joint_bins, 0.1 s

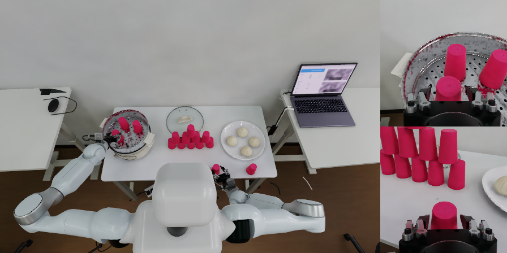R joints -45 16 -49 116 57 16 32, 386 -225 66, 80 27 -54, 32 -95 0, 60. L joints -6 -10 58 -100 -94 18 -17, 590 412 211, 75 -7 -66, -8 -100 2, 60. Camera -93 -48 1414, 51 -1 -86, -3 -100 -1

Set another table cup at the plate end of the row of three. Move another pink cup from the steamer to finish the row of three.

128 128 128 127 128 128 126 113 128 128 128 129 128 127 128 113
